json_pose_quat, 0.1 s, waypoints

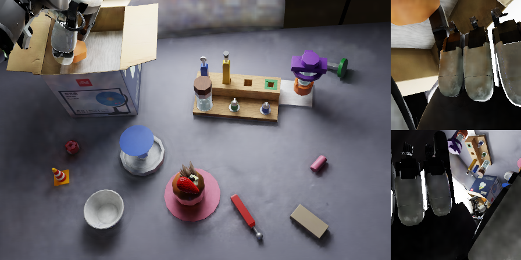R 354 -277 245, 1 0 -100, -99 -15 -1, 93, tips 34 133 69, 38 10 77, 22 73 5, 37 71 -9, 48 71 -25. L 622 269 135, -31 -25 -92, 95 -16 -28, 45, tips 44 -106 71, 44 -35 75, 22 -72 11, 34 -72 -3, 47 -70 -18. Camera 136 -7 712, 47 7 -88, 1 -100 -8
{"right": {"position": [0.354, -0.277, 0.245], "rotation": [0.003, -0.758, 0.653, -0.001], "gripper": 0.093, "thumb": [0.034, 0.133, 0.069], "index": [0.038, 0.010, 0.077], "middle": [0.022, 0.073, 0.005], "ring": [0.037, 0.071, -0.009], "little": [0.048, 0.071, -0.025]}, "left": {"position": [0.622, 0.269, 0.135], "rotation": [0.010, -0.734, -0.648, 0.202], "gripper": 0.045, "thumb": [0.044, -0.106, 0.071], "index": [0.044, -0.035, 0.075], "middle": [0.022, -0.072, 0.011], "ring": [0.034, -0.072, -0.003], "little": [0.047, -0.070, -0.018]}}

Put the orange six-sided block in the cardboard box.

{"right": {"rotation": [-0.003, -0.759, 0.652, -0.003]}, "left": {"rotation": [0.009, -0.735, -0.648, 0.200], "gripper": 0.062, "thumb": [0.043, -0.111, 0.072], "index": [0.043, -0.032, 0.076]}}
